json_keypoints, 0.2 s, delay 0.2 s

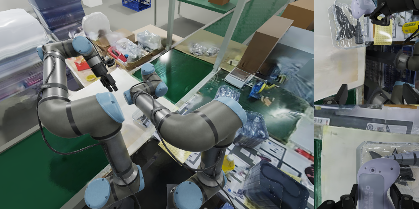R 581 -6 174, 7 -6 -100, -83 54 -9, 55. L 510 212 339, -41 -50 -76, -49 -59 65, 87. Camera -79 -62 972, 62 2 -78, 4 -100 1
{"right": {"points": [572.4, 1.0, 293.6, 611.9, -26.5, 177.5, 549.3, 14.3, 170.8]}, "left": {"points": [559.1, 271.9, 431.0, 483.4, 180.7, 374.1, 535.9, 243.7, 304.7]}}

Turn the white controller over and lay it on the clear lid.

{"right": {"points": [579.8, 2.8, 285.7, 595.2, -16.0, 166.9, 566.9, 4.2, 165.1]}, "left": {"points": [558.6, 271.6, 431.5, 482.9, 180.4, 374.4, 535.5, 243.6, 305.0]}}
